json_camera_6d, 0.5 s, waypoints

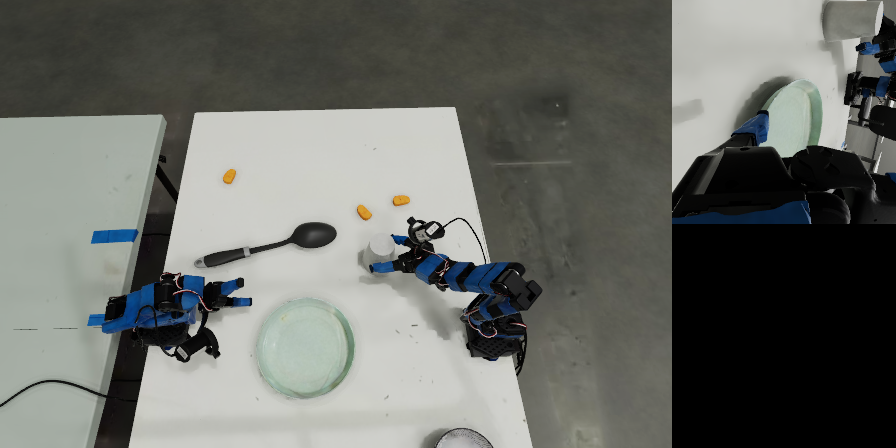R 119 46 853, -63 -37 68, 72 -61 34, 77. L -174 151 779, 80 18 57, 59 -41 -70, 114. Camera 844, -1 -47 -88
{"right": {"position": [0.119, 0.046, 0.853], "rotation": [-0.289, -0.702, -0.650, 0.718, -0.608, 0.337], "gripper": 0.077}, "left": {"position": [-0.174, 0.151, 0.779], "rotation": [-0.110, -0.894, 0.435, 0.589, -0.411, -0.696], "gripper": 0.114}}

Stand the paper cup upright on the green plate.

{"right": {"position": [0.117, 0.045, 0.853], "rotation": [-0.288, -0.701, -0.652, 0.718, -0.608, 0.337], "gripper": 0.063}, "left": {"position": [-0.174, 0.151, 0.779], "rotation": [-0.110, -0.894, 0.435, 0.589, -0.411, -0.696], "gripper": 0.114}}
